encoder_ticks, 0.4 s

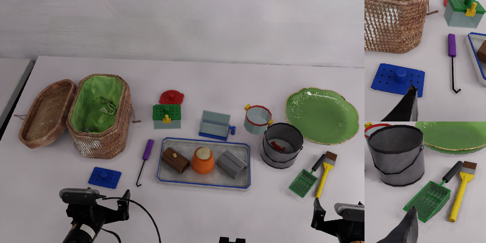R joints -4 10 -3 3 21 -2, 182 -307 142, 92 -4 -39, -5 -100 -1, 99. L joints -9 9 -4 6 23 -17, 182 269 141, 90 -15 -40, -9 -98 17, 99. Camera -217 56 957, 62 4 -78, 6 -100 0
1999,2159,2011,2081,2283,2023,99,1941,2149,2002,2111,2304,1859,99

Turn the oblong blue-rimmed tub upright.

2000,2486,1847,2091,2108,2016,99,1947,2482,1848,2131,2108,1836,99
